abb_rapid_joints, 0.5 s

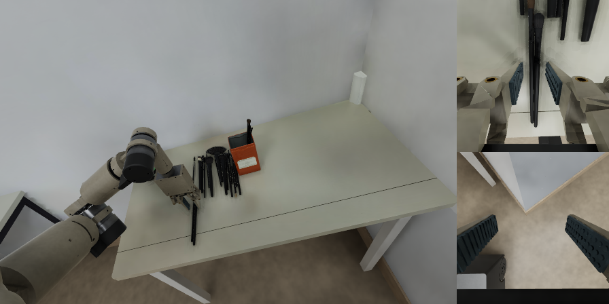R joints 117 -88 68 83 -11 -59 -154, 449 -434 -202, 41 -2 -91, -1 -100 2, 76. L joints 9 62 -43 -100 -58 115 -84, 485 444 27, 0 0 -100, 54 -84 0, 28. Base. Head 32 50. Camera 297 22 624, 51 49 -70, 47 -85 -25
T_ROB_R: MoveAbsJ [117.4,-88.3,67.9,82.7,-10.7,-59.3,-153.8], vmax, fine, tool0;
T_ROB_R: g_MoveTo 75.6;
T_ROB_L: MoveAbsJ [9.3,62.0,-43.4,-99.5,-57.9,114.8,-84.1], vmax, fine, tool0;
T_ROB_L: g_MoveTo 28.2;
Set_base [0.0,0.0,0.0];
Set_head [32.0,49.9];

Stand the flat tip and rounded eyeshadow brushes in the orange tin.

T_ROB_L: MoveAbsJ [8.3,61.8,-42.4,-93.7,-56.7,111.2,-79.6], vmax, fine, tool0;
T_ROB_L: g_MoveTo 26.1;
